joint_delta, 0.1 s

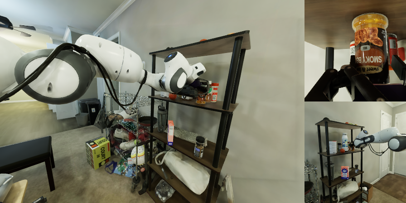R joints -6 52 -1 -49 1 162 2, 961 -120 65, 86 -12 -50, 13 99 0, 61. Camera 289 -379 124, 67 71 -20, 73 -68 5

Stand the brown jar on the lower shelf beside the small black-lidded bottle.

R492511506521503493491501
